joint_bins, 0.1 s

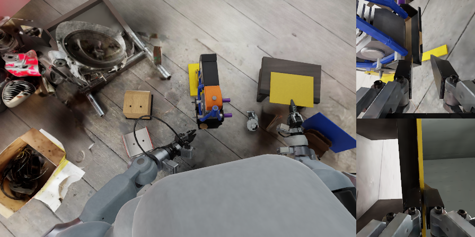R joints -73 50 -14 39 -25 6 72, 329 -544 132, 98 -18 0, 0 0 100, 4. L joints 69 -54 24 -99 44 0 10, 278 -78 159, 41 -75 -52, -70 12 -71, 22. Camera 102 32 1203, 24 -5 -97, -22 -98 0

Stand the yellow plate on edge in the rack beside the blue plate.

116 118 131 151 133 120 124 0 128 128 128 128 128 128 128 57
